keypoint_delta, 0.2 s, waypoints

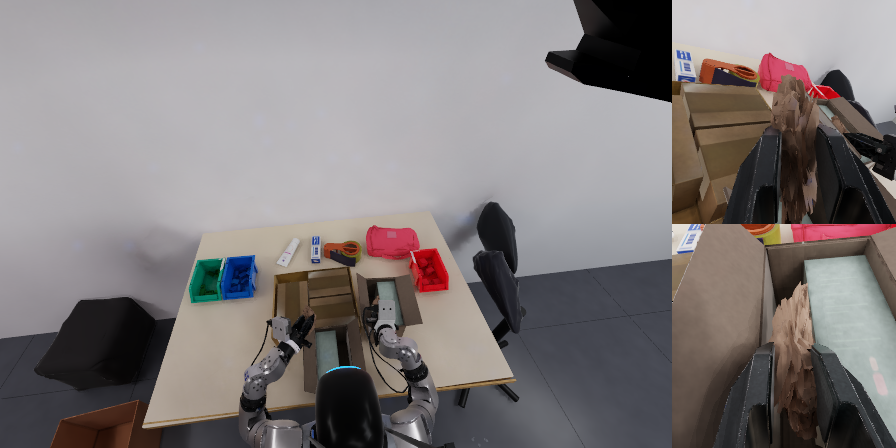R 120 871 444, -9 46 88, 99 10 5, 18. L -97 780 379, 50 6 87, 80 -42 -43, 19. Camera 1015, -2 71 70, 100 2 0

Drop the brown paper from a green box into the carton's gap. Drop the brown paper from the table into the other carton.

R500500500512501501488499500 L538508494491508504513500492
